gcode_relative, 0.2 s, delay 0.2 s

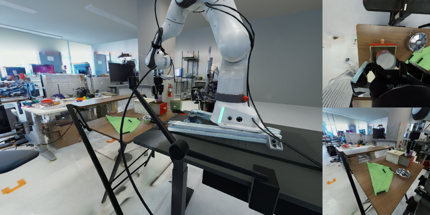R 535 -170 138, -2 0 -100, -9 100 0, 66. Camera -93 702 335, 55 -80 -25, -82 -57 0

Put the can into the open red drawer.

G91 G1 X-0.1 Y0.0 Z-10.1 A-0.3 B0.1 C0.3 S25.2
